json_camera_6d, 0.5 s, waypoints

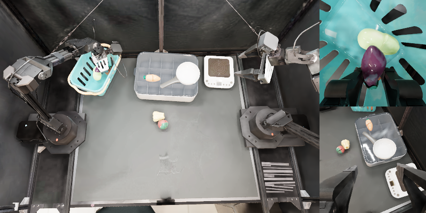R 283 -148 798, -74 -2 67, 30 -90 31, 71. L -284 -193 1147, 3 31 95, -40 -87 30, 33. Camera 1069, 0 -35 -94
{"right": {"position": [0.283, -0.148, 0.798], "rotation": [-0.601, -0.425, -0.676, 0.296, -0.905, 0.306], "gripper": 0.071}, "left": {"position": [-0.284, -0.193, 1.147], "rotation": [-0.916, 0.388, -0.103, -0.400, -0.867, 0.298], "gripper": 0.033}}

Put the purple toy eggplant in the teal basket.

{"right": {"position": [0.283, -0.148, 0.798], "rotation": [-0.601, -0.426, -0.676, 0.297, -0.904, 0.306], "gripper": 0.071}, "left": {"position": [-0.288, -0.184, 1.153], "rotation": [-0.916, 0.382, -0.121, -0.400, -0.860, 0.316], "gripper": 0.030}}
